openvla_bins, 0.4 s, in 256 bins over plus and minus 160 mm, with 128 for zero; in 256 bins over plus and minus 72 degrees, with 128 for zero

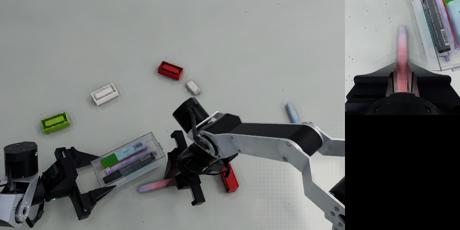R -8 153 723, -49 54 68, -27 -84 47, 15. L -155 135 721, 75 -9 65, -47 -77 43, 72. Camera 719, 0 -49 -87

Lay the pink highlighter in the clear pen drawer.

117 102 96 128 126 126 15 128 128 128 128 128 128 182
